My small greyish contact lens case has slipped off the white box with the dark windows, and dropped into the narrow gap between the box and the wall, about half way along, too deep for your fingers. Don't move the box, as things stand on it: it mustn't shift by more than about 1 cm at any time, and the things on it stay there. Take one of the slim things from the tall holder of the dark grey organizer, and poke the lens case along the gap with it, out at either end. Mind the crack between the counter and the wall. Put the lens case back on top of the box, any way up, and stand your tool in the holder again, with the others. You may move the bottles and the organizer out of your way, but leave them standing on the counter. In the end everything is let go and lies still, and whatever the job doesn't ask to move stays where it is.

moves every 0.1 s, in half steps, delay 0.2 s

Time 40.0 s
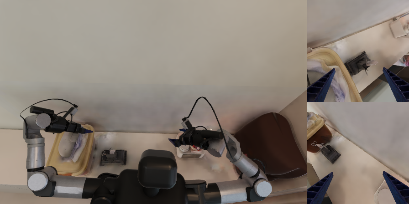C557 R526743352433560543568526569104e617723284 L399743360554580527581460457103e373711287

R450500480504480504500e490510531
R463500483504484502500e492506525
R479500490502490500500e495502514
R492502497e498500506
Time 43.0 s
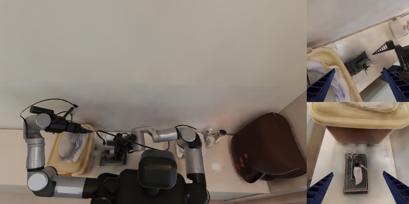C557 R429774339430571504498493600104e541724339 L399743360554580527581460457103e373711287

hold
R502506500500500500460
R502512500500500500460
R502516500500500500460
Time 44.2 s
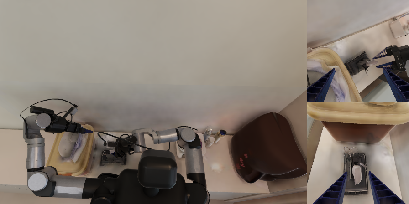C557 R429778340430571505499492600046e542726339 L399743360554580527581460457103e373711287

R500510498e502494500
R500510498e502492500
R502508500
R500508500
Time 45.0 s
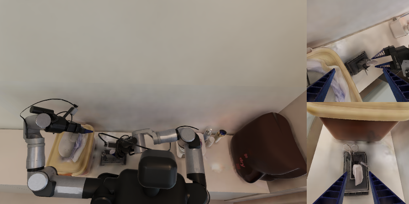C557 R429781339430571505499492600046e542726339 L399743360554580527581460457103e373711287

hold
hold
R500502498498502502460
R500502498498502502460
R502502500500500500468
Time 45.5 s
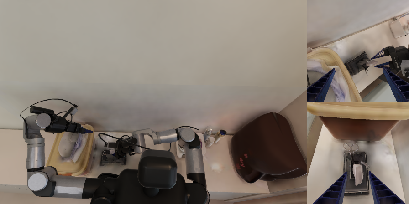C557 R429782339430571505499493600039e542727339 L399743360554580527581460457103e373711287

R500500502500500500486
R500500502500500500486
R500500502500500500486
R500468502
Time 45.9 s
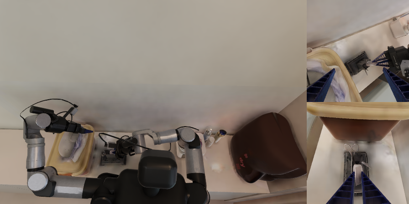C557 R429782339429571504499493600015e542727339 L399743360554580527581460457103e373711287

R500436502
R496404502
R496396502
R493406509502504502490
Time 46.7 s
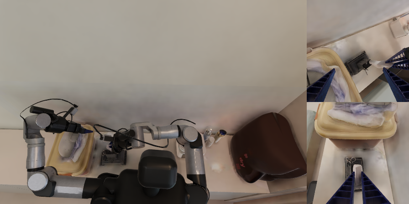C557 R429758341430571507503493600015e541714337 L399743360554580527581460457103e373711287

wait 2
R504496502e504504502
R519482513496502504490e525514506
R544468529491504511490e553530510
R574456545489508515490e581544510
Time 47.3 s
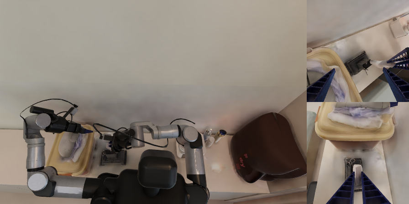C557 R430756341429570507503493600015e542714337 L399743360554580527581460457103e373711287

R601454559489512517490e600556503
R629458569491516517490e618566491
R656470577495520514490e627572477
R678486573499524510490e631572458
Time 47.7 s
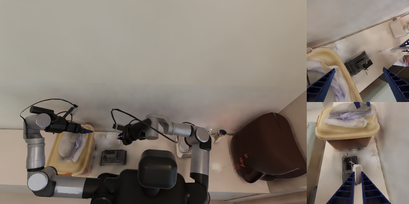C557 R447748352423564508510500599015e558723338 L399743360554580527581460457103e373711287

R693504562502526504490e630566440
R700518545506526496490e623554425
R695530528507526489490e610540416
R681536511507524483490e594528413
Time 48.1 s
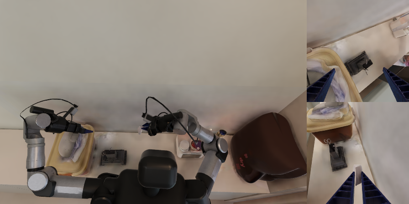C557 R484746366423561521527501596015e584736329 L399743360554580527581460457103e373711287

R660536494506520479490e576516418
R629530486505516480490e557504430
R595524485503512482490e540498447
R555514490503506488490e522498468
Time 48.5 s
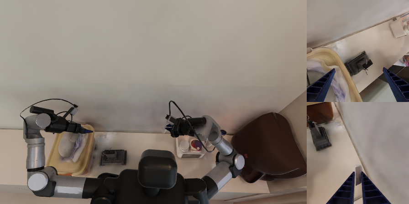C557 R519753368436568535541492591015e602741313 L399743360554580527581460457103e373711287

R520504495e509500487
R504500498
hold
hold
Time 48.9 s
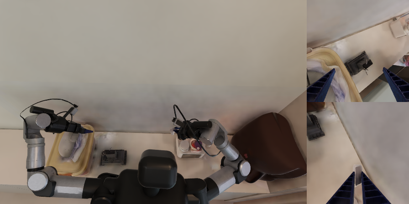C557 R529755366442572539544488589015e607741306 L399743360554580527581460457103e373711287

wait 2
R515504509500502502490e504504494
R553514534498508502490e512510477
R605528560498516504490e521514456
R648542569500522502490e526516442
R669552558500524498490e525512438
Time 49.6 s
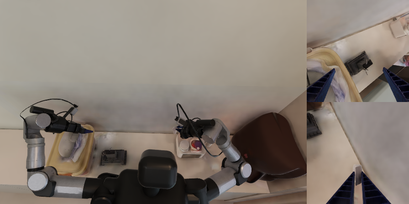C557 R537757370443571540546488588015e608742303 L399743360554580527581460457103e373711287

R653550539500522496490e520506446
R606536520498516498490e511502465
R547516507498508500490e505500486
R510502503
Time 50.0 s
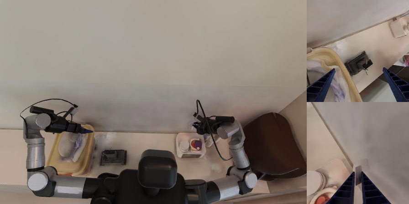C557 R566767380450572548558486581015e613744293 L399743360554580527581460457103e373711287

hold
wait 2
R502504504
R504510506
R506516506
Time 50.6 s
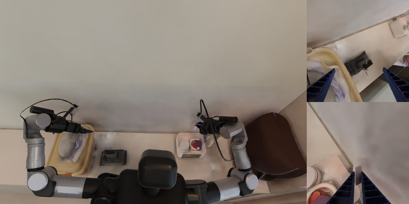C557 R570768381451572549559487579015e613744291 L399743360554580527581460457103e373711287

R506522506
R504528504
R502532504500500498490
R500532502
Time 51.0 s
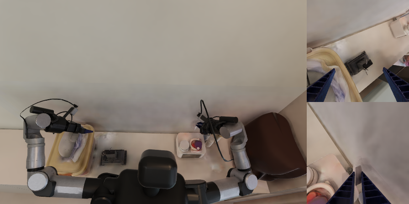C557 R571771382451572549559486579015e613745291 L399743360554580527581460457103e373711287

R498532498
R498532498
R500532498
R498532498
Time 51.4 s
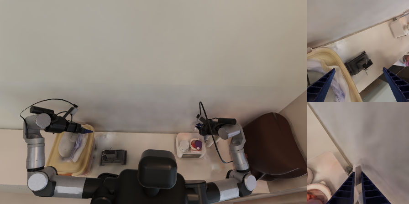C557 R571777382452573549559486579015e612748290 L399743360554580527581460457103e373711287

R498534498
R498532498
R498532498
R498532500
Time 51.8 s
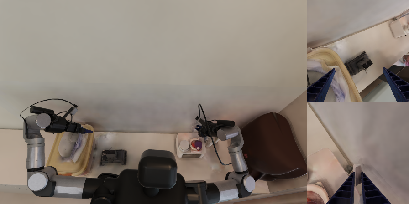C557 R571783382452573549559486579015e612751288 L399743360554580527581460457103e373711287

R498532498
R500532498
R500534498
R500528500
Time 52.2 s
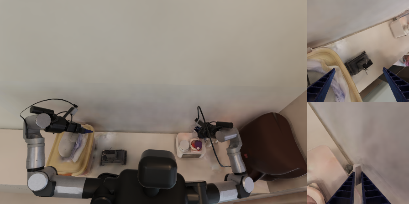C557 R571788382452572549559485579015e611754287 L399743360554580527581460457103e373711287

R500518500
R500510500
R498510498
R498510498
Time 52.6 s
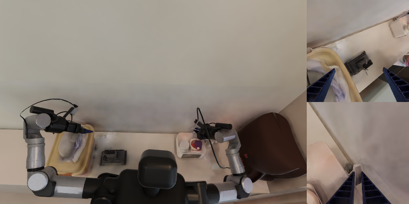C557 R571793382452573549559486579015e610756286 L399743360554580527581460457103e373711287

R494510498498500500490
R494508500
R492506501496500500490
R492504501
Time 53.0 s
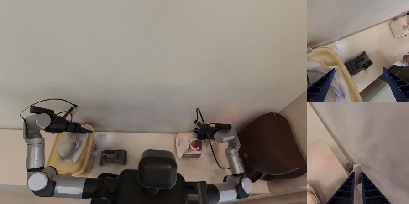C557 R571794382452573549559486579015e610756286 L399743360554580527581460457103e373711287

R486502501494500500490
R480502499492500501490
R474500500492500501490
R470502500494500500490
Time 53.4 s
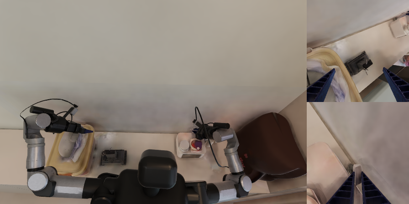C557 R569795382452575546560489580015e610756288 L399743360554580527581460457103e373711287

R468500500
R468500500
R470500500
R472500500
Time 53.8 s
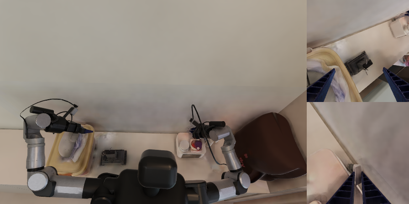C557 R563795382452576544560492580015e609756291 L399743360554580527581460457103e373711287

R474500500
R476500500
R478500502
R480500501
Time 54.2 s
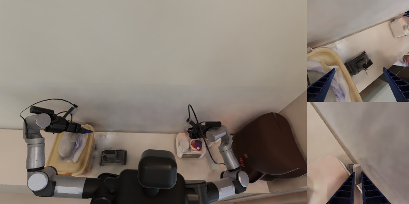C557 R559795382452576544560492580015e608757293 L399743360554580527581460457103e373711287

R482500501
R484500499
R484498499
R486498501
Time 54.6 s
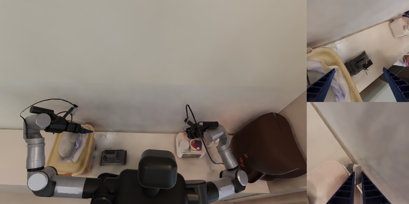C557 R555795382452576544560492580015e607757294 L399743360554580527581460457103e373711287

R488500501
R490500501
R488500501
R488500501
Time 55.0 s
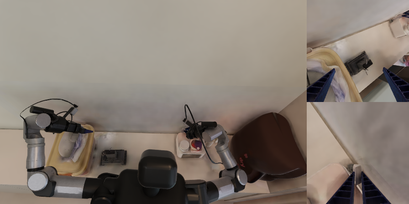C557 R553795382452576544560492580015e607758295 L399743360554580527581460457103e373711287

R490500499
R490500499
R490500501
R488500501
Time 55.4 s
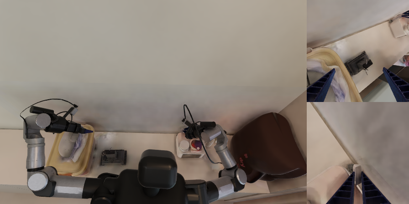C557 R552795382452576544560492580015e606758295 L399743360554580527581460457103e373711287

R490500501
R490500499
R490500499
R490500499
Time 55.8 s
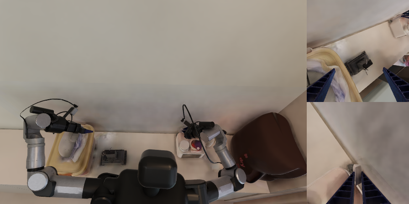C557 R550795382452576544560492580015e606758296 L399743360554580527581460457103e373711287

R492500501
R496498500
hold
hold
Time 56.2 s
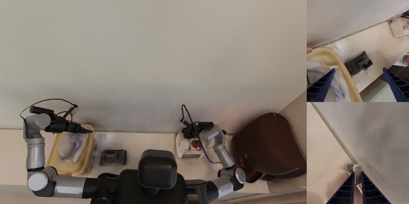C557 R549795382452576544560492580015e606759296 L399743360554580527581460457103e373711287

hold
R494500500
R492500503502500504490
R484502503508500503490
R478502502510500501490
R478502500
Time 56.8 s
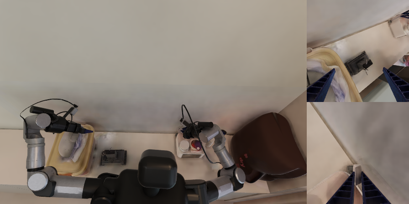C557 R548795383451575545560491580015e605759296 L399743360554580527581460457103e373711287

R482502499
R482500499494500500490
R478498498488500501490
R486500499490502501490
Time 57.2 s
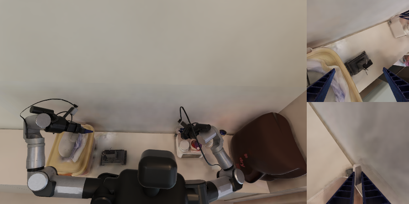C557 R544795383451573547560489579015e604761296 L399743360554580527581460457103e373711287

R492502501
R487502493
R479502488
R475502482
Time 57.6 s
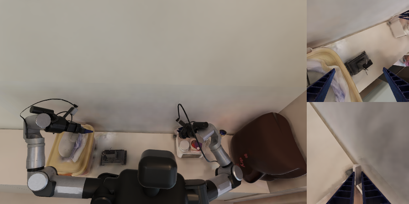C557 R541795383451575544561494579015e603760299 L399743360554580527581460457103e373711287

R476502480
R478502478
R478504478
R478504478
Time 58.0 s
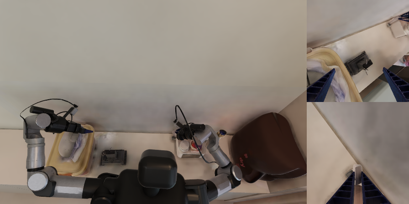C557 R537795379451575544561494579015e603761299 L399743360554580527581460457103e373711287

R478502476
R483502481
R492470495
R498438504
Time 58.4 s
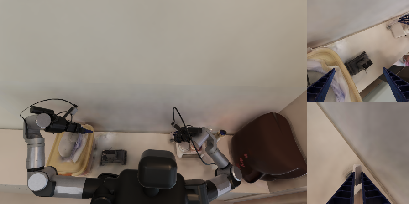C557 R533795375451575544561494579015e602761299 L399743360554580527581460457103e373711287

R473414516
R447414518
R435424515
R441436512500496500490
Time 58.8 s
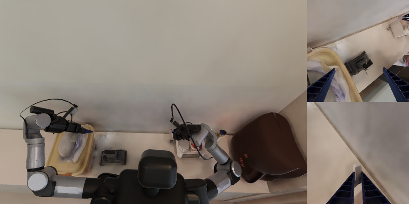C557 R529783376451576544561494579015e601757306 L399743360554580527581460457103e373711287

R466466507
R490488503
hold
hold
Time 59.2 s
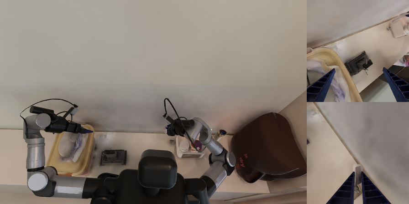C557 R519772378450575543560494580015e594751317 L399743360554580527581460457103e373711287

hold
R488498501500498502490e496498504
R454488499500492506490e483494519
R407472495501484512490e465484537
R365458486501474516490e448474552
R335450472503468516490e432462561
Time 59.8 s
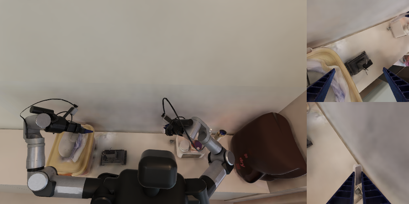C557 R513770378446574541557496582015e592750320 L399743360554580527581460457103e373711287

R318446455503464514490e417450564
R313450436501462510490e406436561
R316458419500462506490e400426552
R329472408502464502490e395422540
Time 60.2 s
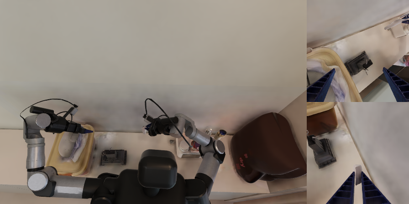C557 R479760370430567527537500593015e578742331 L399743360554580527581460457103e373711287

R349486407504468498490e398420526
R371500411506474494490e401422511
R398510423507480491490e412428501
R423516440507484491490e425440494
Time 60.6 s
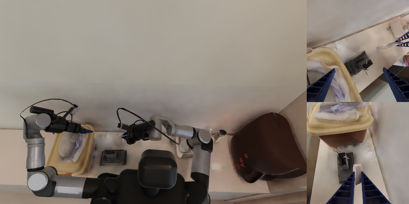C557 R445755351425565510513500599015e557727338 L399743360554580527581460457103e373711287

R447516458505490492490e443456492
R468512478504494494490e465474493
R487506493e486490497
hold
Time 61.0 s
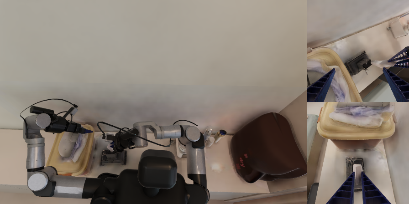C557 R430758340428569505502495600015e544716338 L399743360554580527581460457103e373711287

hold
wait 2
R500512500
R500524500
R500532496500498498490
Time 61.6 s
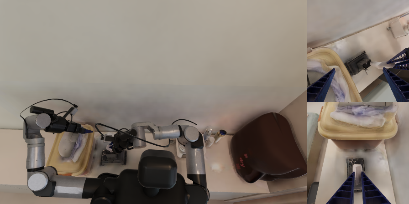C557 R430758340428570505502495600015e542715338 L399743360554580527581460457103e373711287

R500530496
R500530498
R502532498
R500532496
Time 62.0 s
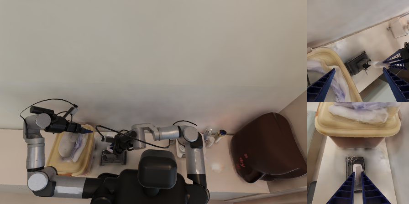C557 R429764340429570505501494600015e542717338 L399743360554580527581460457103e373711287

R500530496
R500528496
R502526498
R502524498
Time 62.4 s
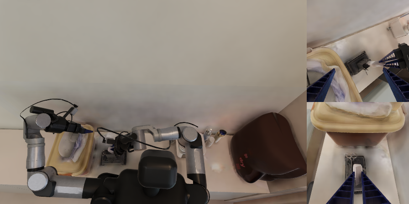C557 R429770340429570505501494600015e543720339 L399743360554580527581460457103e373711287

R500522498
R500514496
R500512496
R500512498
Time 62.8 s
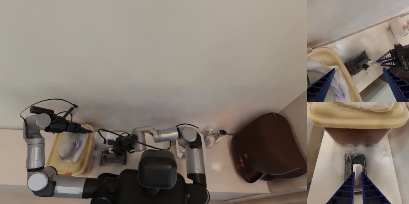C557 R430774340429570505501494600015e543723339 L399743360554580527581460457103e373711287

R500516498
R500514496
R500512496
R500512496
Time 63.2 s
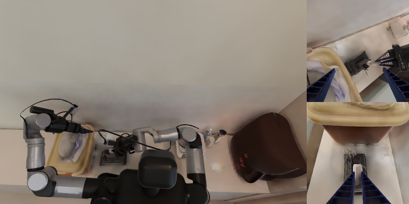C557 R430776340429570505501494600015e543724339 L399743360554580527581460457103e373711287

R500510498
R500510498
R500508498
R500510498e500494500
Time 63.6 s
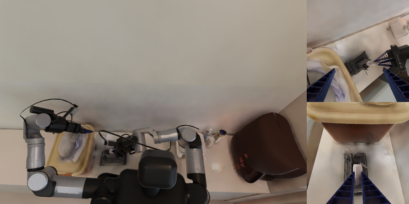C557 R430778340429570505501494600015e543725339 L399743360554580527581460457103e373711287

R500508498e500492500
R502508500
R502508500
R502508500
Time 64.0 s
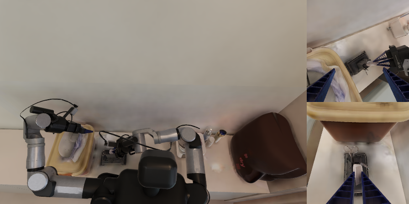C557 R429780339429570505501494600015e543725339 L399743360554580527581460457103e373711287

R500508498
R500508498
R500508498
R500506498
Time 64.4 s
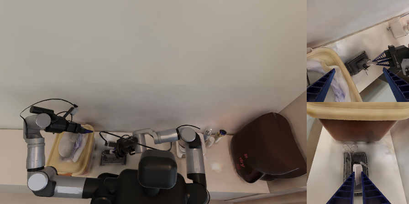C557 R430781340429570505501494600015e543725339 L399743360554580527581460457103e373711287

hold
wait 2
R500502498500500500534
R500502498500500500534
R502500498500500500527
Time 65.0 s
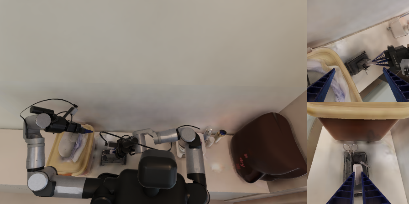C557 R429782340429570505501494600018e543726339 L399743360554580527581460457103e373711287

R500500500500500500508
hold
hold
hold
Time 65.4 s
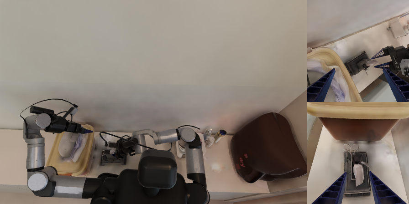C557 R429782339429570505501494600048e543725339 L399743360554580527581460457103e373711287

R502472500
R504446502
R515432507501500492500
R529440510501500486500
R517460511503500492500
R505484508
